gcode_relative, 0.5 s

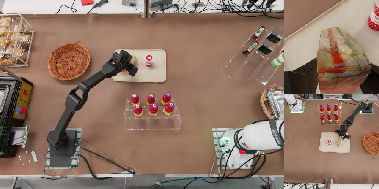R 517 -390 78, 61 -26 -74, -57 -80 -19, 40. Camera -45 -491 1067, 32 1 -95, 0 -100 -1

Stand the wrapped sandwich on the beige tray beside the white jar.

G91 G1 X0.7 Y1.3 Z-4.5 A0.2 B0.1 C0.0 S35.2
